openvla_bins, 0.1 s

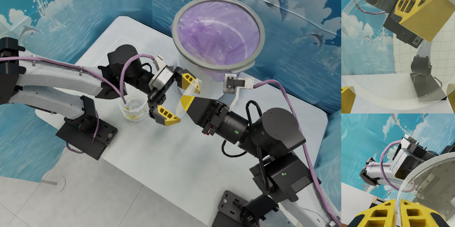R 35 -29 461, -83 -51 22, 29 -5 96, 3. L 41 -24 544, 83 48 -27, -55 76 -35, 94. Camera 758, 1 -40 -92

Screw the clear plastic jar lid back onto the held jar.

128 128 128 128 128 128 0 128 128 128 128 128 128 255
